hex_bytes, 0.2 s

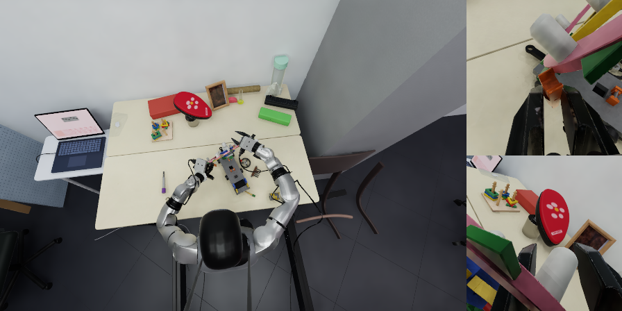R -3 755 402, -81 12 58, 46 -48 75, 31. L -125 894 317, 42 48 77, 90 -14 -41, 13. Camera 994, -2 93 38, 100 2 0

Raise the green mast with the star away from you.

7FC81782181E7DE828A2480280A8047F07F380AFFF
